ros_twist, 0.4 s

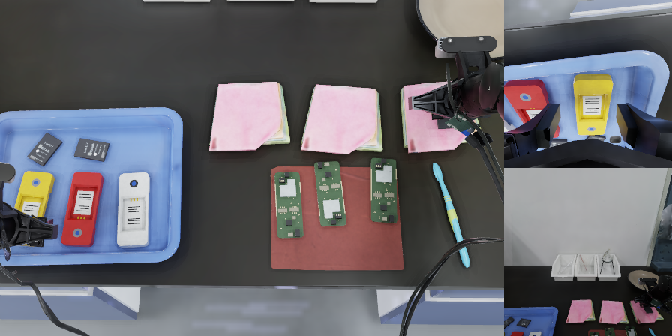R 437 -316 59, 39 2 -92, -5 100 0, 33. L 242 361 51, 35 -1 -94, 10 99 2, 65. Camera 5 -2 854, 38 1 -93, 0 -100 -1

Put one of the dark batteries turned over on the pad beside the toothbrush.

right_twist: {linear: {x: 0.000, y: 0.000, z: 0.000}, angular: {x: 0.00, y: 0.00, z: 0.00}}
right_gripper: {position: 0.000}
left_twist: {linear: {x: 0.000, y: 0.002, z: -0.001}, angular: {x: 0.00, y: -0.01, z: 0.02}}
left_gripper: {position: 0.066}
